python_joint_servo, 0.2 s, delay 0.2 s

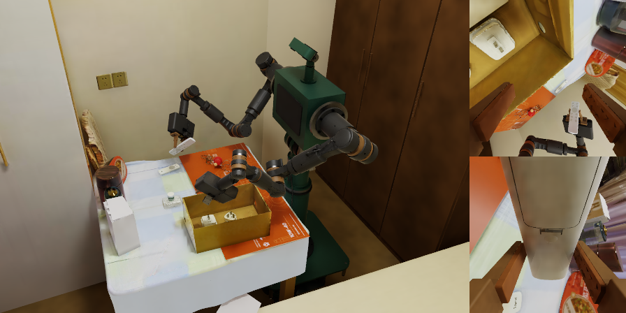R joints 143 -115 107 90 24 -108 74, 544 -188 179, 36 79 -50, 68 15 72, 37. L joints -127 -121 84 -108 -9 120 -72, 535 198 185, 28 -62 -73, 75 -33 57, 54. Camera 873 1473 1270, -28 -78 -56, -94 34 0
right.servo_j([2.492, -2.008, 1.868, 1.569, 0.423, -1.889, 1.291])
right.gripper.move(0.037)
left.servo_j([-2.211, -2.108, 1.474, -1.880, -0.153, 2.100, -1.260])
left.gripper.move(0.054)

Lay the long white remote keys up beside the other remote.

right.servo_j([2.494, -2.045, 1.947, 1.591, 0.454, -1.829, 1.352])
right.gripper.move(0.020)
left.servo_j([-2.208, -2.115, 1.476, -1.885, -0.153, 2.100, -1.261])
